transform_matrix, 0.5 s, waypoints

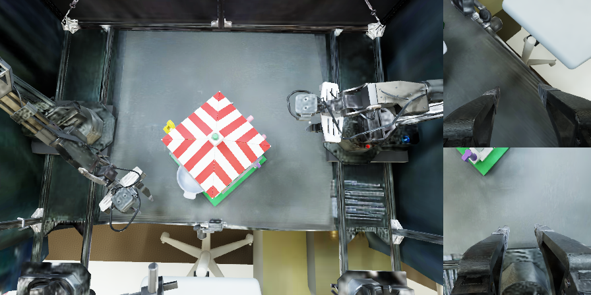R -8 -260 210, 1 33 -95, 100 -1 1, 28. L -255 225 90, -52 -51 -69, -75 65 8, 45. Camera -218 -22 935, 18 1 -98, 3 -100 0
right matrix: 0.004 1.000 0.008 -0.008 0.945 -0.006 0.326 -0.260 0.326 0.007 -0.945 0.210; gripper: 0.028
left matrix: -0.408 -0.752 -0.517 -0.255 -0.559 0.654 -0.509 0.225 0.721 0.081 -0.688 0.090; gripper: 0.045

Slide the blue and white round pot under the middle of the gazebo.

right matrix: 0.000 1.000 0.005 -0.008 0.946 -0.002 0.323 -0.260 0.323 0.005 -0.946 0.210; gripper: 0.029
left matrix: -0.125 -0.977 -0.175 -0.251 -0.554 0.215 -0.804 0.192 0.823 -0.004 -0.568 0.057; gripper: 0.046
